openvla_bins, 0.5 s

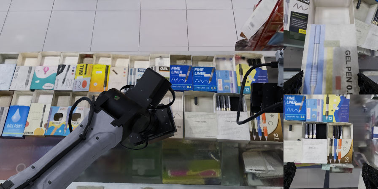R 321 12 702, 8 4 100, 100 2 -8, 94. L 44 90 730, 36 27 89, 90 -36 -25, 63. Camera 846, -5 -47 -88

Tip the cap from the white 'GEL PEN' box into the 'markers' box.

128 128 128 128 128 128 254 88 141 147 164 106 150 155
